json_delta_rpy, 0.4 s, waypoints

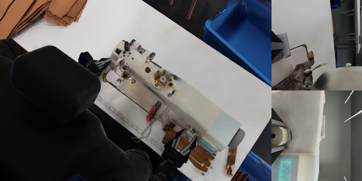R 241 -314 129, 100 0 0, 0 -100 1, 38. L 307 141 16, 86 -23 -45, -26 -97 -1, 0. Camera 49 -217 1093, 21 16 -97, 62 -79 0

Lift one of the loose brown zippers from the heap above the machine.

{"right": {"position": {"x": -23.4, "y": -2.2, "z": -1.4}, "rotation": {"roll": -0.2, "pitch": 0.2, "yaw": 0.3}, "grip": 0.49}, "left": {"position": {"x": -3.6, "y": -24.3, "z": -5.7}, "rotation": {"roll": 0.5, "pitch": 1.3, "yaw": -0.1}}}
